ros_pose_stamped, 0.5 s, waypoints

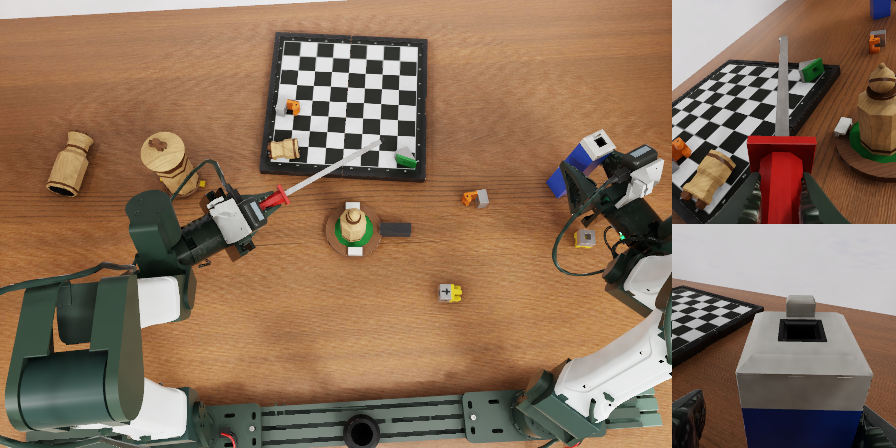R 360 -356 121, 91 41 -9, 41 -91 -2, 63. L 322 121 107, 53 -81 -24, -84 -45 -31, 20. Camera 8 26 895, 33 0 -94, -5 -100 -1
right_pose: {position: {x: 0.3598, y: -0.3557, z: 0.1206}, orientation: {x: -0.722, y: -0.149, z: -0.659, w: 0.152}}
right_gripper: {position: 0.0635}
left_pose: {position: {x: 0.3217, y: 0.1214, z: 0.1068}, orientation: {x: 0.622, y: -0.483, z: 0.582, w: 0.202}}
left_gripper: {position: 0.0198}

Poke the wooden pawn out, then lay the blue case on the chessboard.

right_pose: {position: {x: 0.3661, y: -0.3635, z: 0.1267}, orientation: {x: -0.718, y: -0.147, z: -0.666, w: 0.138}}
right_gripper: {position: 0.0644}
left_pose: {position: {x: 0.3218, y: 0.1214, z: 0.1070}, orientation: {x: 0.621, y: -0.483, z: 0.583, w: 0.201}}
left_gripper: {position: 0.0000}
